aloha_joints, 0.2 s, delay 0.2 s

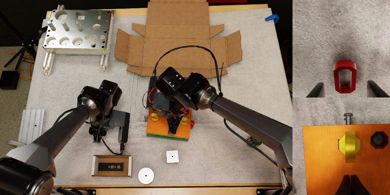R joints 47 101 -72 54 -9 -35, 253 17 88, 3 26 -96, 99 -13 -1, 0. L joints -19 90 -45 56 -17 73, 243 250 33, 2 31 -95, -100 7 0, 40. Camera 11 33 853, 37 6 -93, 0 -100 -7
[-0.323, 1.570, -0.793, 0.982, -0.301, 1.273, 0.40, 0.813, 1.756, -1.259, 0.944, -0.153, -0.607, 0.00]

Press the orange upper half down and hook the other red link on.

[-0.313, 1.607, -0.769, 0.920, -0.305, 1.289, 0.40, 0.813, 1.756, -1.259, 0.944, -0.153, -0.607, 0.00]
